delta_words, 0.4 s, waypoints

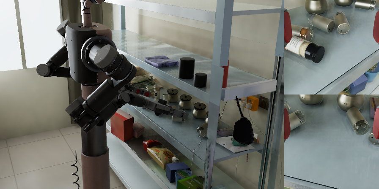R 200 730 1707, 68 43 59, 64 3 -77, 106. L 36 737 1956, 94 30 -19, -21 3 -98, 105. Base. Camera 869, 0 34 94, 100 0 0

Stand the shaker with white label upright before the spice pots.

R right 0 L right 0 tipaway 0 close 1 B518492500
